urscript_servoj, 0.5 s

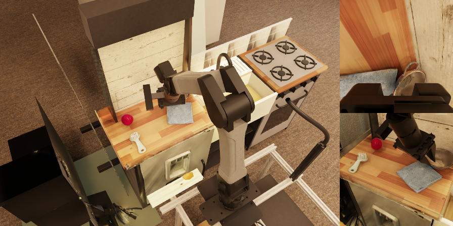R joints 0 108 68 -23 10 -72, 420 -69 39, 44 -17 -88, 83 -30 47, 17. Camera -165 321 860, 53 -31 -79, -50 -86 0
servoj([0.0015, 1.8888, 1.1814, -0.4031, 0.1665, -1.2629])
rq_move(197)

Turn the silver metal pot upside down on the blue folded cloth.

servoj([-0.0034, 1.9134, 1.1672, -0.3525, 0.1662, -1.2664])
rq_move(196)
